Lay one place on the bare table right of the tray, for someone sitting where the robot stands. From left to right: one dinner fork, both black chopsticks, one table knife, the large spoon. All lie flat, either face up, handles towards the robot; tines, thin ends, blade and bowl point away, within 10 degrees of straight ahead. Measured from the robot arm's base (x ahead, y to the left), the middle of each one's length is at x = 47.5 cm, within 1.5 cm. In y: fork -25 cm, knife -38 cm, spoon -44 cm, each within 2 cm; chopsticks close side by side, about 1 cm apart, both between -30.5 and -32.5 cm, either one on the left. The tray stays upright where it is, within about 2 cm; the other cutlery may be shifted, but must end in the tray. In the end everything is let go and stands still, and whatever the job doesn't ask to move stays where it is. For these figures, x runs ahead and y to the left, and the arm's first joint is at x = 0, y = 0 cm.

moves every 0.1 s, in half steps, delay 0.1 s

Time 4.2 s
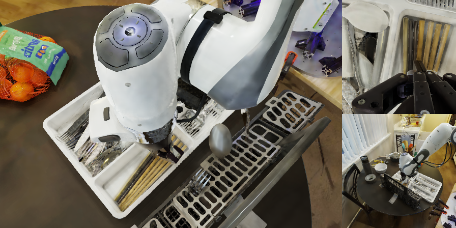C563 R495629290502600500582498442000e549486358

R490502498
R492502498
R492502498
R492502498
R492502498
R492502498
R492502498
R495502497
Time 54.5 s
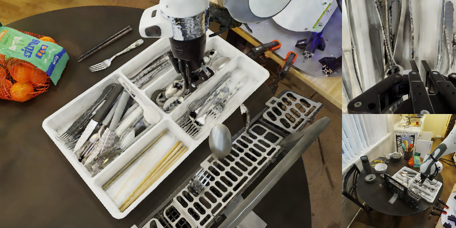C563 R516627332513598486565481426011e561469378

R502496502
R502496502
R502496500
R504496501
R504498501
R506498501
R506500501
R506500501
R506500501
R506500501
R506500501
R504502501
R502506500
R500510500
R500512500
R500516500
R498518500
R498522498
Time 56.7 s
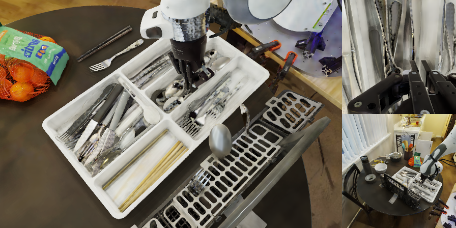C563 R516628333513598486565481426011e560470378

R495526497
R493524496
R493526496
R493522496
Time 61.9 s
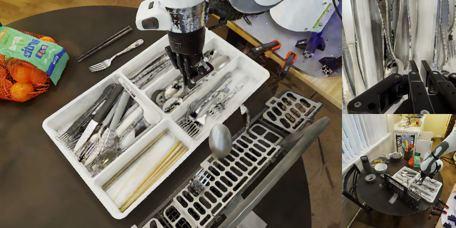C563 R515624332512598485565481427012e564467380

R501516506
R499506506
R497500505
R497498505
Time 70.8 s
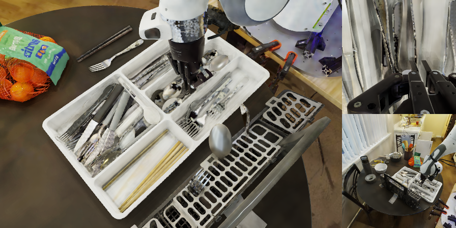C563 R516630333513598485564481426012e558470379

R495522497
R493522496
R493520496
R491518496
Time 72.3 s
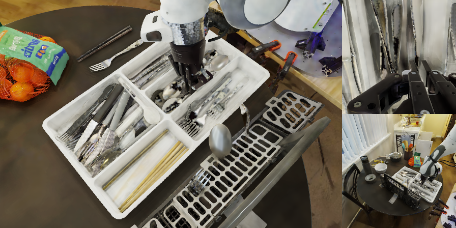C563 R516631333513598485564480426012e557471378

R493508496
R494506499
R498504500
hold
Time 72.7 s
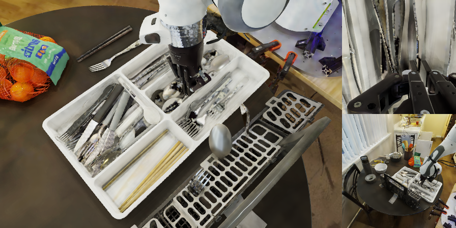C563 R515632332513598485564480426012e555472378

hold
hold
R500502502502498500488
R500502502502498500488
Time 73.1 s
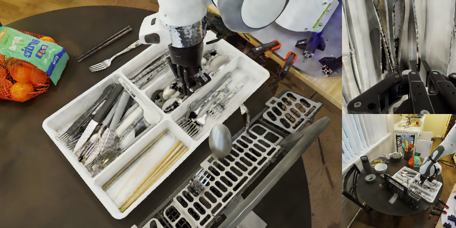C563 R515632332513598485564480426010e555472378

R500502502502498500490
R500500502502498500493
R500500502502500500493
R500500502502500500493
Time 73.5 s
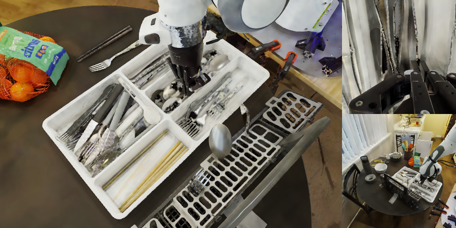C563 R515632332512598485564481426007e556472378

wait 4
R503496507
R507490514502504500493
R509484516
R512476521
R514468522
R514460522
R514450520
R517442516
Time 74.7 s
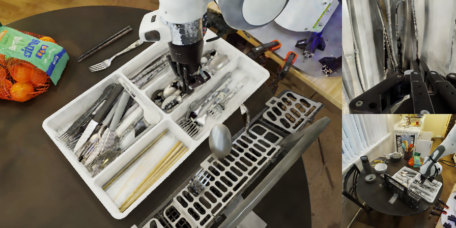C563 R515631333511598485564482425007e558471379

R520434513
R520428511
R519424508
R515422505
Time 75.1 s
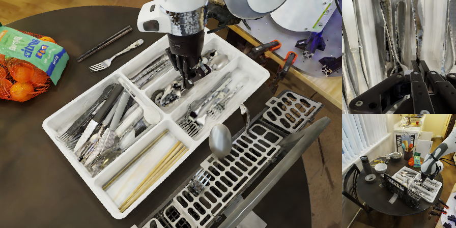C563 R514624333511598485564482425007e563468380

R517438506
R519456508
R523472509
R523482509501504494493
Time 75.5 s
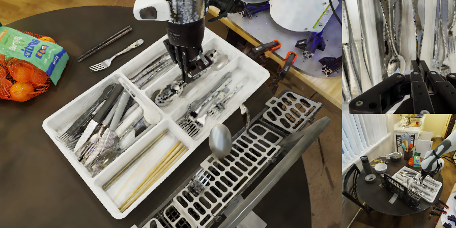C563 R513618333510598485565482426007e569465381

R523484509501504494493
R521484509501504494493
R521484509501504496493
R521484509501504496493
R519484506501504496493
R519482506501504496493
R519482506
R519482506
R519482506
R519482506
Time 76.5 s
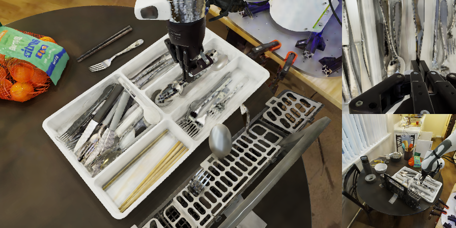C563 R514618333511598485565482426007e570465381

R517484508
R511486507
R507492506
R503496503
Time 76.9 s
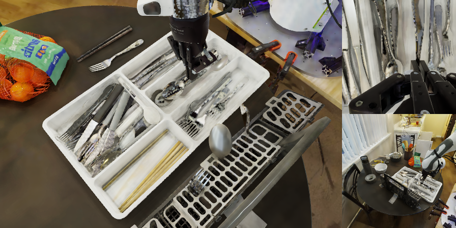C563 R516616334512598486564481425007e572464382

hold
hold
hold
R492494506
R483488513
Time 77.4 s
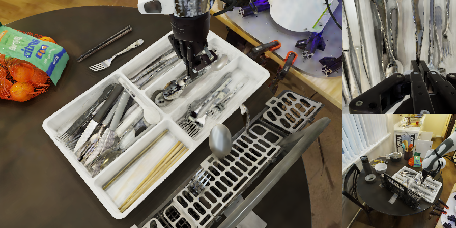C563 R516616335512598486564481425007e573464382

R453474534502500500493
R428462553503500503493
R397464575505496505493
R377472589507494506493
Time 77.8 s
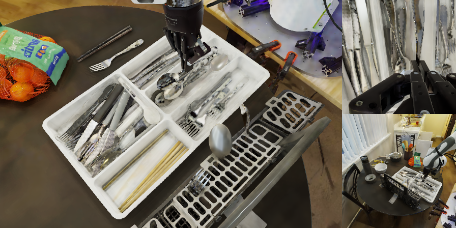C563 R511613339511598486562482423007e574463383

R369486597507494506493
R367498597507492504493
R366510595506492501493
R364518592506492501493
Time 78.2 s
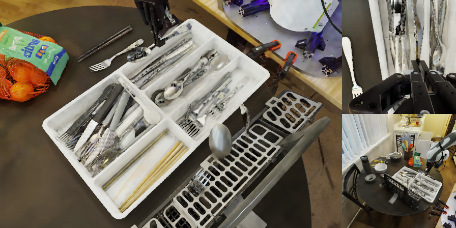C563 R492607355506599489562488423007e571464388

R360522593506492501493
R357524595508492502493
R357524595508492502493
R357524595508492502493
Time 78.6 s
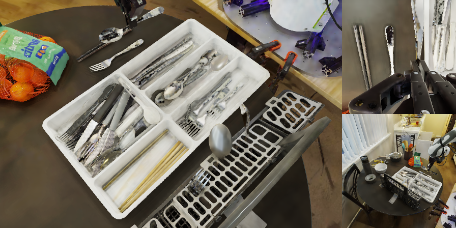C563 R474607369504600492563491423007e561467391

R357526597508492502493
R357528599510490502493
R356530601510490502493
R356530603510490502493
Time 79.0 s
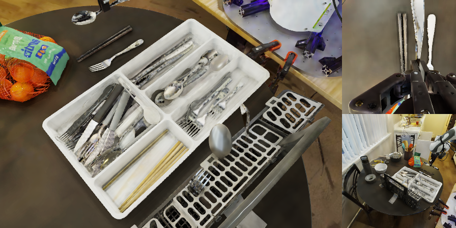C563 R456606383501600494563495423007e551473395

R359548599510492500493
R363568598512492501493
R391610576510492500493
R416646555508492500493
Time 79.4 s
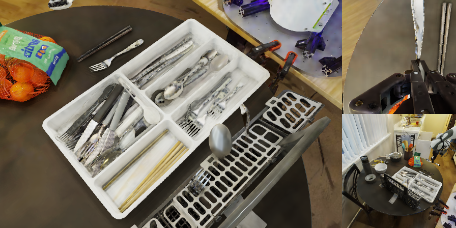C563 R439608396499600497563499423007e541481398

R445652533507492497493
R459642519506492499493
R466610515505492503493
R470584514505492503493
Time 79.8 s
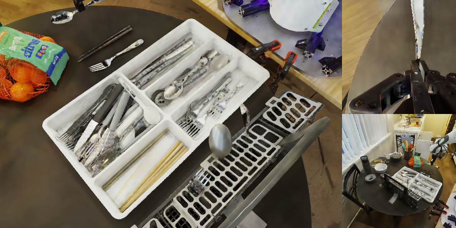C563 R435626399502600497563496423007e532490400

R475564513507492506493
R477554513507490506493
R478546514507490506493
R481542512507492504493
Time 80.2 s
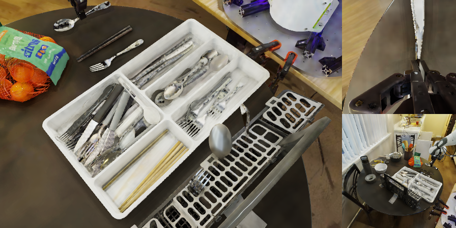C563 R434630399502600497564497423007e529494400

R483538513505492503493
R483536513505492503493
R485536513505492503493
R485536513505492503493
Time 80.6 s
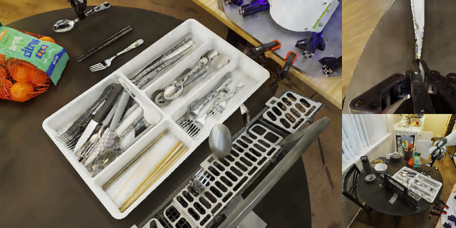C563 R434630399501600497564497423007e528495400

R487536511505492503493
R487536511505492503493
R487536511505492503493
R487536511505492503493
R487536511505492503493
R487532511505492503493
R490524508506496501493
R491512504
